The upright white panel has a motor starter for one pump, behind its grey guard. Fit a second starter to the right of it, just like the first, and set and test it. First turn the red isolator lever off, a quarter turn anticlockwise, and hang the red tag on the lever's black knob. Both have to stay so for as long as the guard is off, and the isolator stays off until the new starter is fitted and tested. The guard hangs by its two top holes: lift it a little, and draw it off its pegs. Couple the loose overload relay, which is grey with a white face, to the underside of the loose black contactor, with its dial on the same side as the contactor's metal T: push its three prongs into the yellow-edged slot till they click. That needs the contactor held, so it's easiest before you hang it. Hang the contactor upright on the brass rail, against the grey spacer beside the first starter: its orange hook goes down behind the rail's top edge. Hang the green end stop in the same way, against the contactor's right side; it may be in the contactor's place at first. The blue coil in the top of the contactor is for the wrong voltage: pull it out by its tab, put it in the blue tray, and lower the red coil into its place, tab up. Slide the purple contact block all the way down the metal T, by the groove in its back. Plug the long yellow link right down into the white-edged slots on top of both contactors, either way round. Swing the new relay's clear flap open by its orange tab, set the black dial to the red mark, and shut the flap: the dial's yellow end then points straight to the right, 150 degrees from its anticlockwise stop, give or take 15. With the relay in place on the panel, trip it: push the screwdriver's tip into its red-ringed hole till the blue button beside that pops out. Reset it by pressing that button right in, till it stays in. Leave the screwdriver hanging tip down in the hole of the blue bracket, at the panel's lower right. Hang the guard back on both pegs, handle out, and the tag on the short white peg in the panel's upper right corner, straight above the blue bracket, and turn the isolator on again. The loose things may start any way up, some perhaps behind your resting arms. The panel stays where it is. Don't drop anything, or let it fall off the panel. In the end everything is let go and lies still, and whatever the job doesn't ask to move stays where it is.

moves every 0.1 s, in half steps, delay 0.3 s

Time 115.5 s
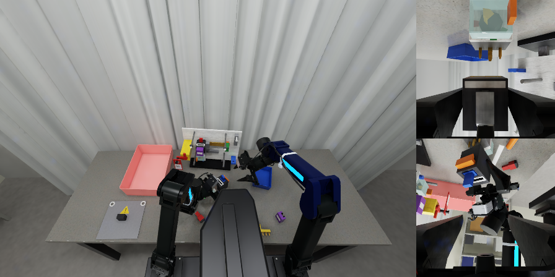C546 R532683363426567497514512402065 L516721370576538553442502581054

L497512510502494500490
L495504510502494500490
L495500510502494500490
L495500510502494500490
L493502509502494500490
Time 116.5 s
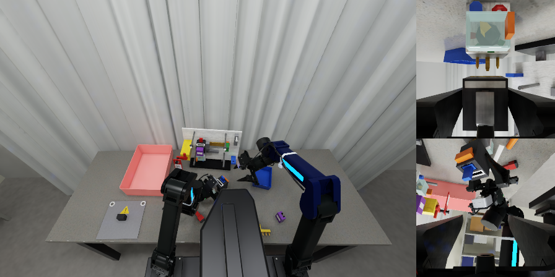C546 R532683363426567497514512402065 L515724371574538556439501579054

hold
L502500502502502496490
L504500502505504494490
L504500498504506496490
hold
L500504500
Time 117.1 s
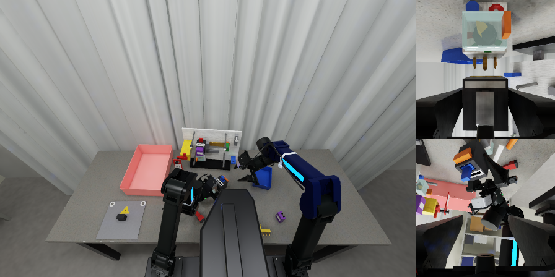C546 R532683363426567497514512402065 L516723372575536556440500580054

L500510500
L500512498
L500512498
L500512498
L500516498
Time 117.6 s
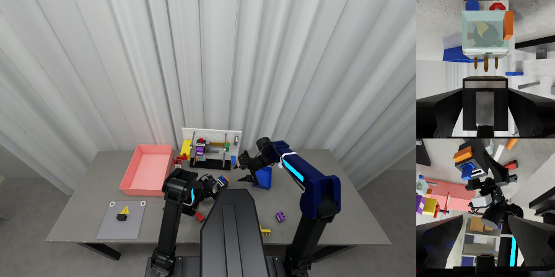C546 R532683363426567497514512402065 L516724372575535556440500580054

L500520498
L500522498
L498516498
L498514498
L500516498
